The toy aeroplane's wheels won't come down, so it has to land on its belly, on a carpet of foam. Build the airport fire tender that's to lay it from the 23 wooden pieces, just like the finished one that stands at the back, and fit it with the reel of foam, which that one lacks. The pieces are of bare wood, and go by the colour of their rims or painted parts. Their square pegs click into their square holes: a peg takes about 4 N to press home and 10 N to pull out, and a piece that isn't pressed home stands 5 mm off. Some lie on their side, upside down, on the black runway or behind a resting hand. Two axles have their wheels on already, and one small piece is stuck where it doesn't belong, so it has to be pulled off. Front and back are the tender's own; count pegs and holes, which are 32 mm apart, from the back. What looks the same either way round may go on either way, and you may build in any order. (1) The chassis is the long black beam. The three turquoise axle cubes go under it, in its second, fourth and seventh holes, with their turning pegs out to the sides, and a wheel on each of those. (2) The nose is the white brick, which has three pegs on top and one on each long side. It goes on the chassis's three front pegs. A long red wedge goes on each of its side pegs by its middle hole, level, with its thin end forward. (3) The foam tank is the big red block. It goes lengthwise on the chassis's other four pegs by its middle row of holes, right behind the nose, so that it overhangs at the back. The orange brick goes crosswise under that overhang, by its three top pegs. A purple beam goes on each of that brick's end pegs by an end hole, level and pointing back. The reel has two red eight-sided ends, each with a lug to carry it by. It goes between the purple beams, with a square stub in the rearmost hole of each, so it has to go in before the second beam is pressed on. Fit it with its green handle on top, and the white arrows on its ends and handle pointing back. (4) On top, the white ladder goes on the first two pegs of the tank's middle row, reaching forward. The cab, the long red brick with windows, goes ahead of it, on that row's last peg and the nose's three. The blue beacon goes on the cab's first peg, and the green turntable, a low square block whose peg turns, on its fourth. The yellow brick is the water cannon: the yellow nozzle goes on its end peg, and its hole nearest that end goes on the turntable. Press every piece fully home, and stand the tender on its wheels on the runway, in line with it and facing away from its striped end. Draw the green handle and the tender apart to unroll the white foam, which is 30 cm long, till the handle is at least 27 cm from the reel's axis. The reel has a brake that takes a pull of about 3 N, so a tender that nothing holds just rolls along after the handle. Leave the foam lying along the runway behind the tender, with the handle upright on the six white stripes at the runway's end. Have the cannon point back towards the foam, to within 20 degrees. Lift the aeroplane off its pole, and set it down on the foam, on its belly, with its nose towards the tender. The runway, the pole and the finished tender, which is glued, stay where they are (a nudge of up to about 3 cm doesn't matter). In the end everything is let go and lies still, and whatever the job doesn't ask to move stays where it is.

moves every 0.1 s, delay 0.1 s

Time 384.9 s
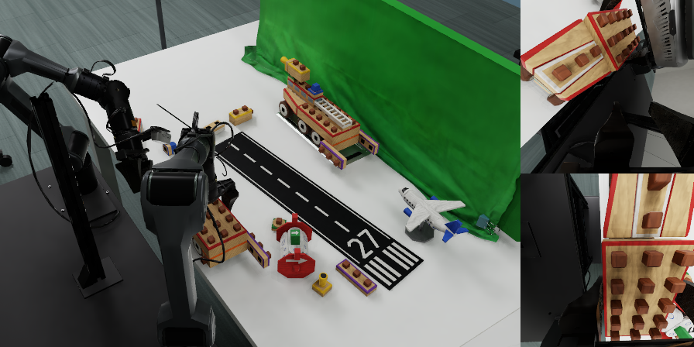C542 R466729462501600500583500556095 L431715471531564429486429431052

hold
R502498500
R502494500500500501490
R502497500500500500490
R500501502
R500501503
R500502503501499499490
R500502502
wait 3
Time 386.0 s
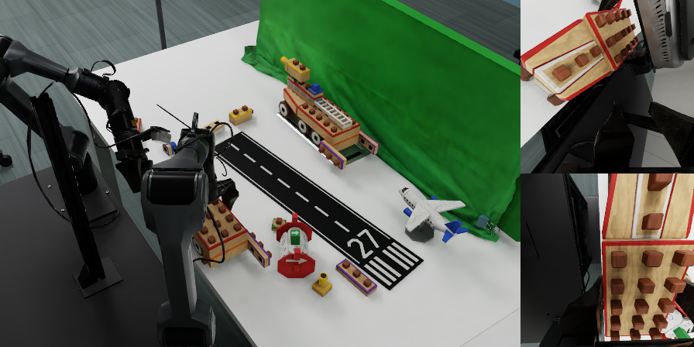C542 R466729463501600500582499557095 L431715471531564429486429431052

hold
R500501500
R500502500
R500503500
R500503500
R500503500
R500503500
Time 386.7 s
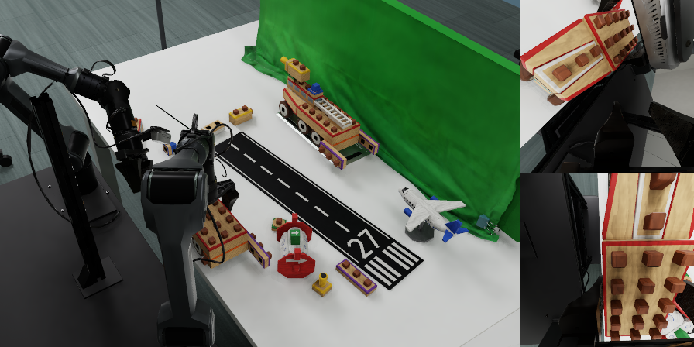C542 R466730463501600500582499557095 L431715471531564429486429431052

R501502500
R501501500
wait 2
R500502499
R500503499
R500505499499500500490
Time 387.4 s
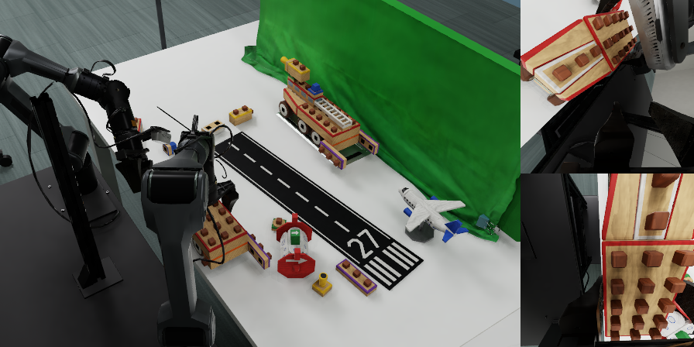C542 R466731463501600500582499557095 L431715471531564429486429431052

R500506498498500500490
R500508497497500500490
R500510496496500500490
R500511495496500500490
R500513495495500500490
R500515494494500500490
R500516493494500500490
R500517493493500500490
R500519492492500500490
R500521491492500501490
R500522491492500501490
R500524490491500501490
R499525489490500501490
R499524489491500501490
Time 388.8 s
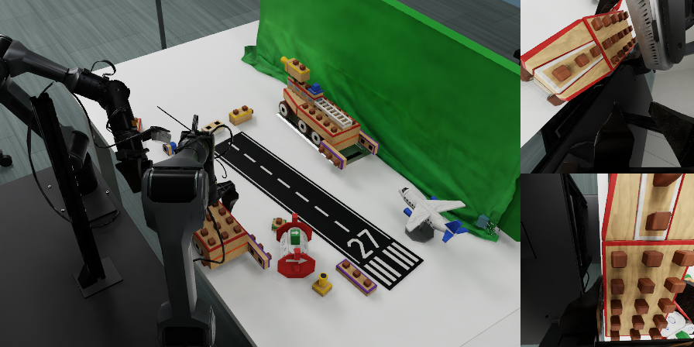C542 R466731463501600499582499557095 L431715471531564429486429431052

R499522490492500501490
R499515492495500500490
R499509495497500500490
R499512494496500500490
R500513494496500500490
R500513494496500500490
R500514494496500500490
R500514494496500500490
R500514494496500500490
R500514494496500500490
R500514494496500500490
R500514494496500500490
R500514494496500500490
R500514494496500500490
R500514494496500500490
R500514494496500500490
R500516493495500501490
R500517493495500501490
R500519492494500501490
R499520491494500501490
R499521491493500501490
R499523490493500501490
R499524490492500501490
R499525489491500501490
R499525489493500502490
R499524489495500503490
R499524489495500503490
R500523490495500502490
R500522490495500502490
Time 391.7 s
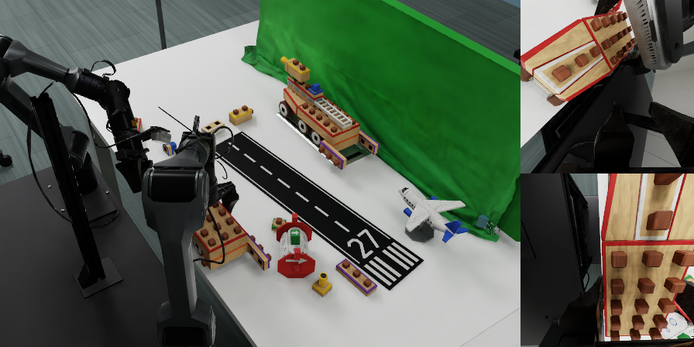C542 R466732463500600500582500557095 L431715471531564429486429431052

R500520490494500502490
R500520491494500502490
R500520491494500501490
R500520490493500500490
R500520490491500499490
R499521490489500499490
R499521490488500498490
R500520488488500498490
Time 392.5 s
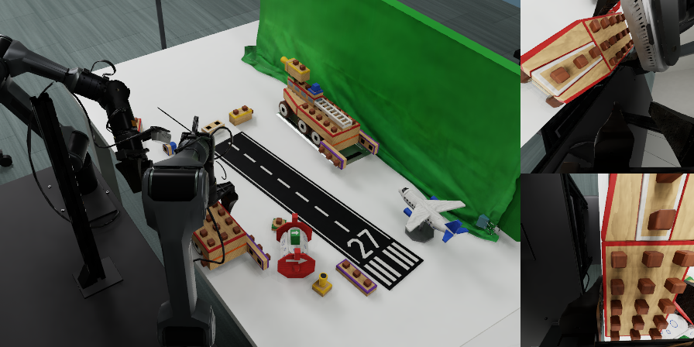C542 R465733464501600499582500557095 L431715471531564429486429431052

R502521486489500498490
R504521484489500498490
R504521484489500499490
R503521484489500499490
R503521484490500499490
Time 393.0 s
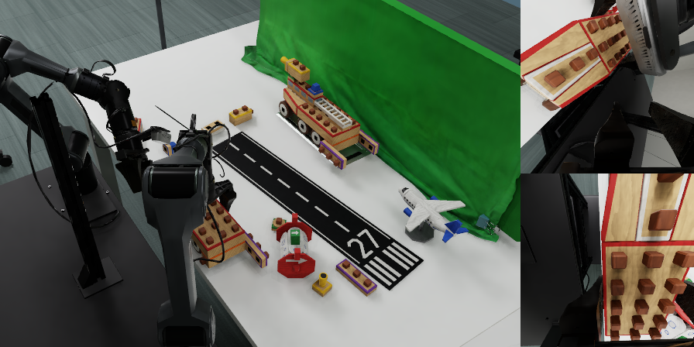C542 R465733465501600499582500557095 L431715471531564429486429431052

R504522483491500500490
R504523483492500501490
R504515486495500501490
R504507489498500501490
R504508489
R503509490497500500490
R501510492497500500490
R501510492497501501490
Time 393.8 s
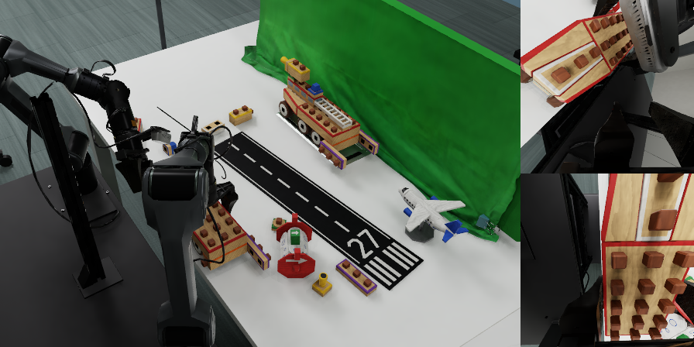C542 R466733463501600499582500557095 L431715471531564429486429431052

R500510493497501501490
R500509493497500501490
R500510493497500501490
R500510493497500501490
R500509494497500500490
R500509494497500500490
R500509494497501501490
R500509494497501501490
R500509494497500501490
R500509494497500501490
R500509494497500500490
R500509494497500500490
R500509494497501501490
R500509494497501501490
R500503497498500500490
R500498500500500500490
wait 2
R500499500500500500514
R500499500500500500506
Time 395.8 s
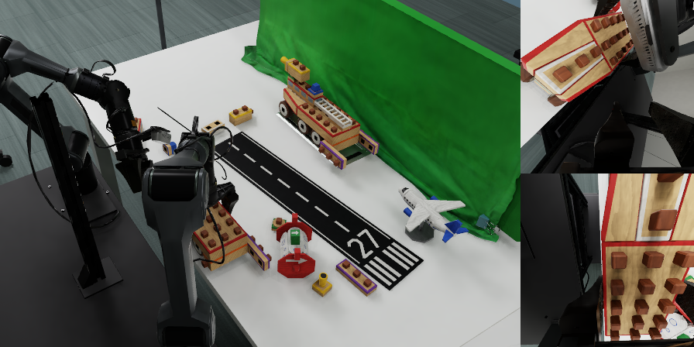C542 R466733463501600499582500557095 L431715471531564429486429431052

R500499500500500500505
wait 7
R500491500
R500482500
R499473500
R499468501
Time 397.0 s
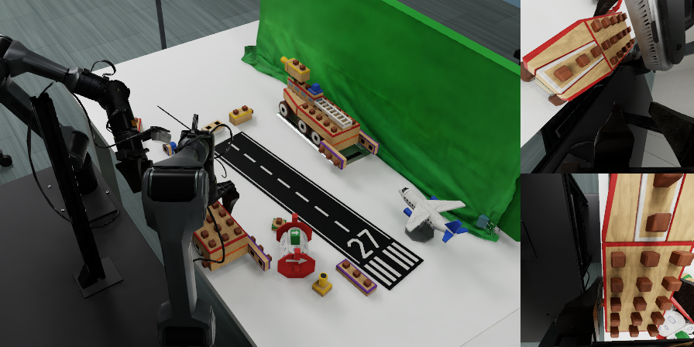C542 R466729463501600498582500557099 L431715471531564429486429431052

R510461499506505502500
R520456497510510504500
R538454491515520507500
R549455487518526510500
R557465487518527509500
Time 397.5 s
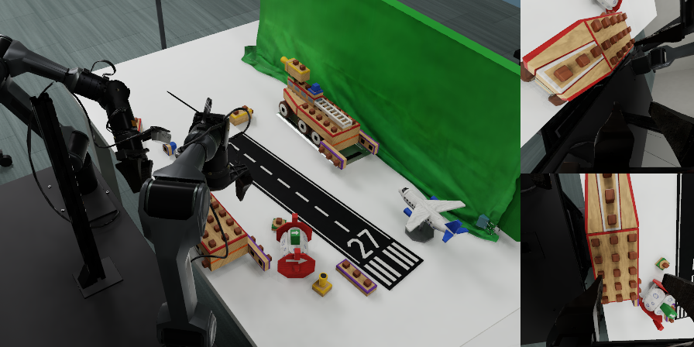C542 R476714462498599511590497544099 L431715471531564429486429431052

R558476487516525507500
R555493493512519505500
R554504500510515503500
R553514503508512502494
R553523503505510501494
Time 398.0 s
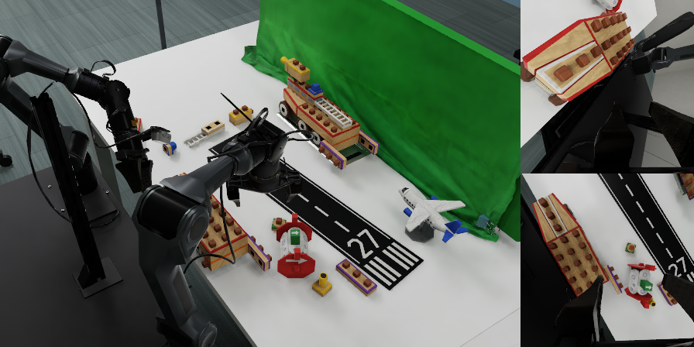C542 R500708458497595530599499512098 L431715471531564429486429431052

R545523501504508501460
R537519500503506500460
R521511501502504500460
R509506502502502500477
R503503502501501500491
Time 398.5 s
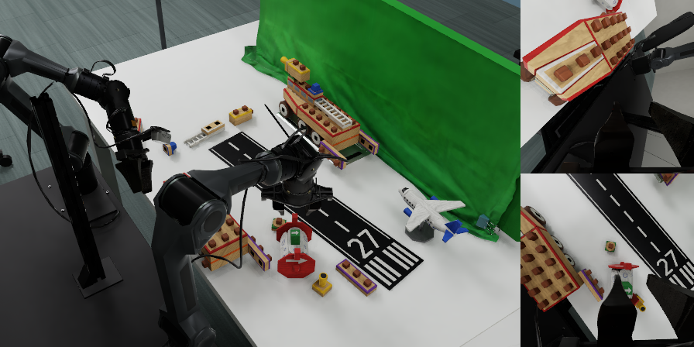C542 R515715458500594533600499502039 L431715471531564429486429431052

R502502502
R501502502
R501502502
R501502501
hold
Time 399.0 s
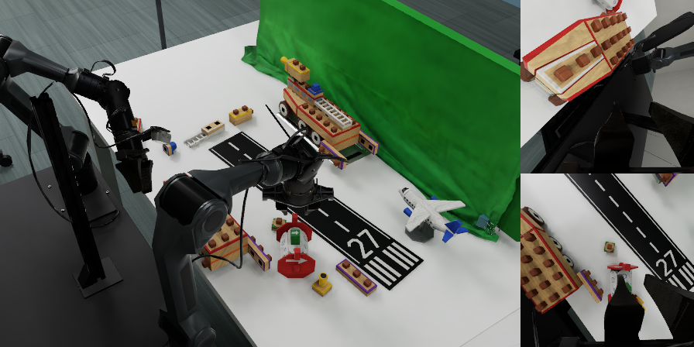C542 R516715458500594533600499502038 L431715471531564429486429431052

hold
hold
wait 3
R500508504501499501500
R500515507
R500518508
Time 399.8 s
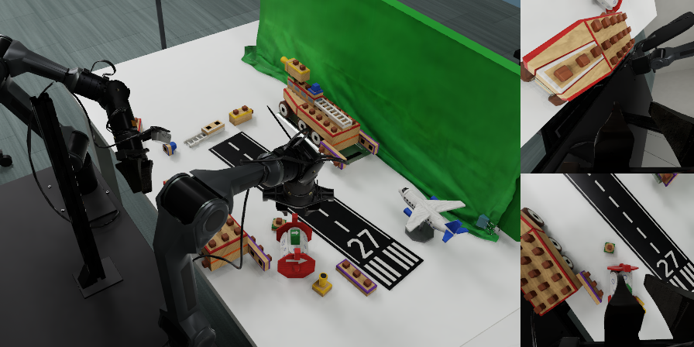C542 R516717459499594534600500502038 L431715471531564429486429431052

R499512506
R499509505
R499508505
R498509506
R498509506
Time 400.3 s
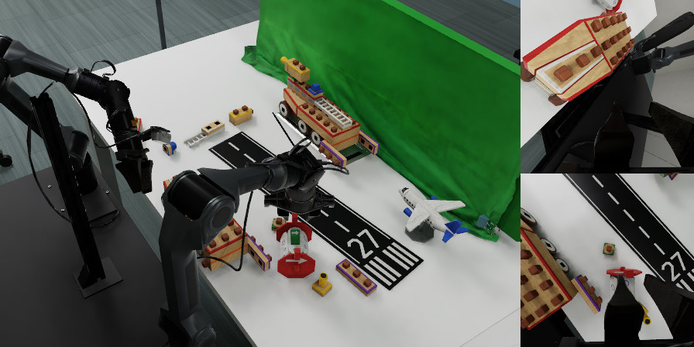C542 R516723461499594534600500501038 L431715471531564429486429431052

R498508505
R498508505
R498508505
R498505504
R499502502
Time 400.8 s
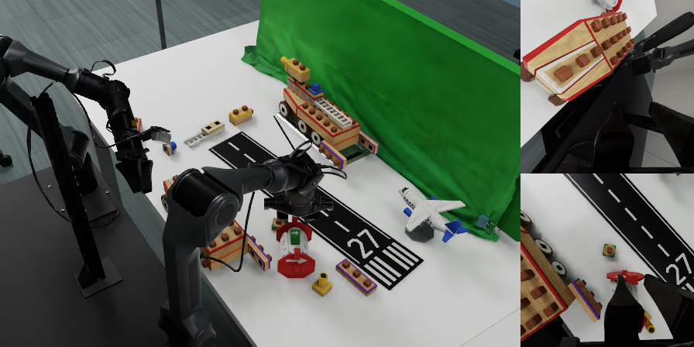C542 R516726462499594534600501501038 L431715471531564429486429431052

R498500502500499499463
R498500502500499499463
R498500501500500500479
R499499501500500500490
R499499501500500500490
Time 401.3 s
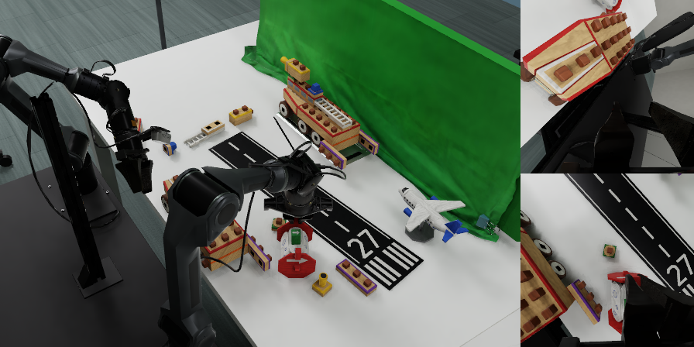C542 R516726462499594534600500502012 L431715471531564429486429431052

R499499501500500500490
hold
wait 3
R500488500 L509496500504504495512
R500477499 L517491499507508490512
R501453497503508500490 L533483497512515481528
